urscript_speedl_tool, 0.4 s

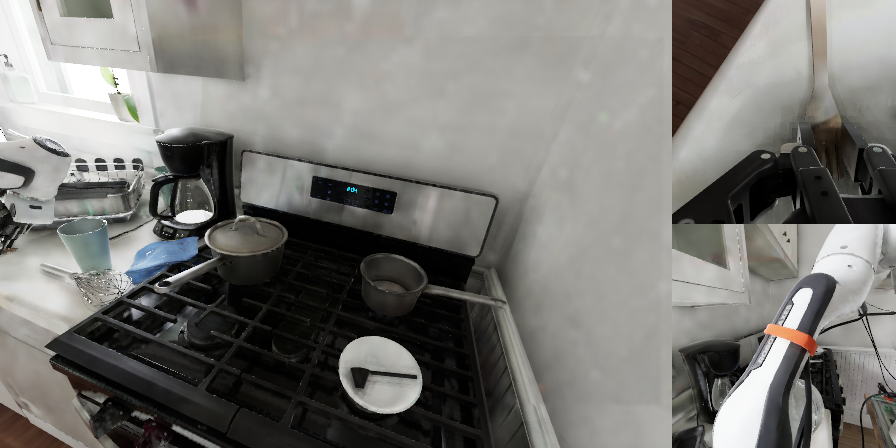R -838 466 617, -57 82 -8, -14 0 99, 24. Camera 480, 5 44 90, 99 -11 0

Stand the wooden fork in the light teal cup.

speedl(in_tool([0.031, -0.009, -0.153, 0.05, -0.12, -0.03]), a=5)
rq_move(254)
